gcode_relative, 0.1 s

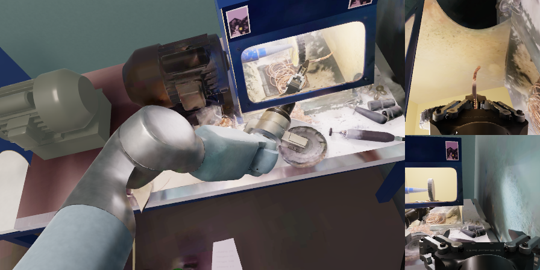R 422 -204 182, 95 15 -27, 16 -99 2, 104. L 747 33 100, 94 -32 8, 15 20 -97, 8. Camera 122 37 740, 48 30 -82, 22 -95 -22

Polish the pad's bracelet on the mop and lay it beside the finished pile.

T2 G91 G1 X-0.4 Y0.2 Z0.2 A-0.1 B-0.1 C0.1 S0.0
